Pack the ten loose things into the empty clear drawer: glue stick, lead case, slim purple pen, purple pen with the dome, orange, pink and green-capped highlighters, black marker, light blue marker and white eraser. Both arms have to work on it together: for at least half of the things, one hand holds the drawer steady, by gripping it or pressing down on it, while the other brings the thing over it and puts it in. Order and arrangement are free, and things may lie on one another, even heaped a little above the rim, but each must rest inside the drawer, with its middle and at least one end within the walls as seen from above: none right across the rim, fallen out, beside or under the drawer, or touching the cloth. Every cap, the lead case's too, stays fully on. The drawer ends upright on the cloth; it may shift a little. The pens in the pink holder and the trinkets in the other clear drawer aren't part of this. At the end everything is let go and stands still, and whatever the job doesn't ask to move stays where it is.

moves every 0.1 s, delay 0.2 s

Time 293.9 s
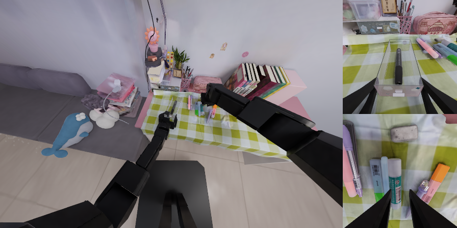C559 R559637350502599510599499488031e599569285 L500640335530525592595500469071e445607229

R494504496
R496504497
R496502498
R496501499
R496501499
R497501499
hold
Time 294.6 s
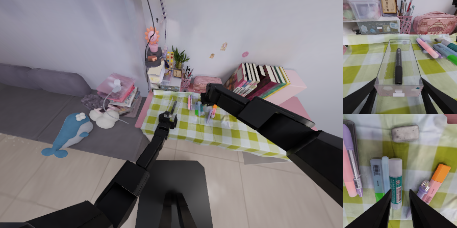C559 R558638350501599510599500489031e599569285 L500640335530525592595500469071e445607229

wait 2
R498501500
R495503500
R495507500
R497511499
R501510498
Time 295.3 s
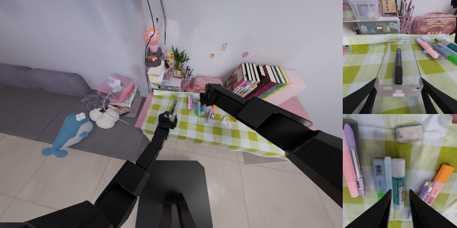C559 R557638350501599511599500489031e598570286 L500640335530525592595500469071e445607229

R505509496
R506508495
R505507495
R505508495
